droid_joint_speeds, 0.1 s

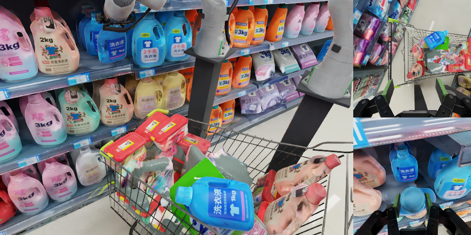R joints 3 17 -20 -132 -56 110 147, 350 -598 1159, -49 -73 -48, -83 56 -1, 53. L joints 5 -62 7 -160 1 125 9, 349 342 1405, 48 0 -88, 2 -100 2, 88. Camera 1058 193 1454, -68 -40 -61, -56 83 8

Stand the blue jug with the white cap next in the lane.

[0.03, 0.60, -0.15, 0.33, -0.13, -0.36, 0.17, 0.86, 0.00, 0.00, 0.00, 0.00, 0.00, 0.00, 0.00, 0.00]
